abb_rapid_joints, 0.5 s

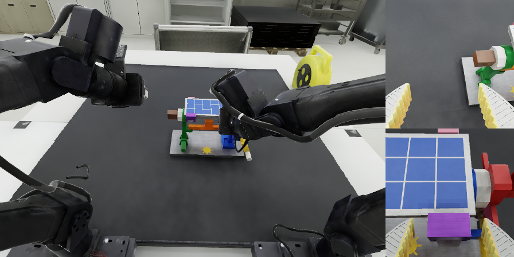R joints 50 78 41 -11 37 33, 303 -79 167, 81 0 -58, 1 -100 1, 47. L joints -21 50 46 -36 -10 -15, 274 182 251, 76 -14 -63, -10 -99 10, 49. Camera -155 38 522, 76 -1 -65, 2 -100 4
T_ROB_R: MoveAbsJ [49.6,77.7,41.0,-10.8,37.2,33.2], vmax, fine, tool0;
T_ROB_R: g_MoveTo 47.4;
T_ROB_L: MoveAbsJ [-20.7,50.4,45.7,-35.6,-10.1,-15.4], vmax, fine, tool0;
T_ROB_L: g_MoveTo 49.2;

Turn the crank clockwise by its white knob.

T_ROB_R: MoveAbsJ [53.2,70.9,38.2,-17.4,39.3,37.4], vmax, fine, tool0;
T_ROB_R: g_MoveTo 47.6;
T_ROB_L: g_MoveTo 50.1;
